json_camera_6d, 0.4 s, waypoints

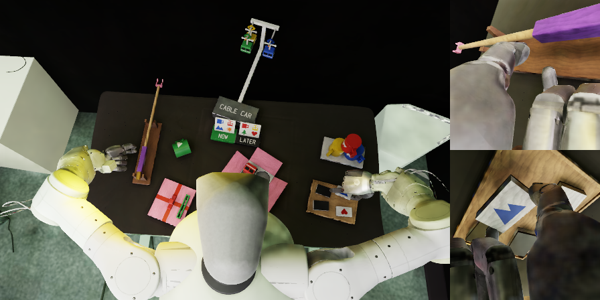R 457 161 1278, 1 33 94, 90 41 -15, 55, tips -37 -64 203, -35 -129 203, -15 -76 100, 4 -80 92, 22 -87 79. L -359 -3 1335, 89 -30 35, -21 40 89, 26, tips -33 87 194, -32 120 193, -12 79 98, 5 80 91, 25 86 80. Camera 1310, -1 -34 -94
{"right": {"position": [0.457, 0.161, 1.278], "rotation": [0.440, -0.849, 0.293, 0.898, 0.414, -0.150], "gripper": 0.055, "thumb": [-0.037, -0.064, 0.203], "index": [-0.035, -0.129, 0.203], "middle": [-0.015, -0.076, 0.100], "ring": [0.004, -0.080, 0.092], "little": [0.022, -0.087, 0.079]}, "left": {"position": [-0.359, -0.003, 1.335], "rotation": [0.403, 0.865, -0.298, -0.211, 0.405, 0.890], "gripper": 0.026, "thumb": [-0.033, 0.087, 0.194], "index": [-0.032, 0.120, 0.193], "middle": [-0.012, 0.079, 0.098], "ring": [0.005, 0.080, 0.091], "little": [0.025, 0.086, 0.080]}}

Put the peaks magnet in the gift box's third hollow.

{"right": {"position": [0.308, 0.109, 1.276], "rotation": [0.555, -0.783, 0.282, 0.832, 0.532, -0.161], "gripper": 0.013, "thumb": [-0.037, -0.064, 0.203], "index": [-0.035, -0.129, 0.203], "middle": [-0.015, -0.076, 0.100], "ring": [0.004, -0.080, 0.092], "little": [0.022, -0.087, 0.079]}, "left": {"position": [-0.359, -0.003, 1.335], "rotation": [0.403, 0.865, -0.298, -0.211, 0.404, 0.890], "gripper": 0.028, "thumb": [-0.033, 0.087, 0.194], "index": [-0.032, 0.119, 0.193], "middle": [-0.012, 0.079, 0.098], "ring": [0.005, 0.080, 0.091], "little": [0.025, 0.086, 0.080]}}
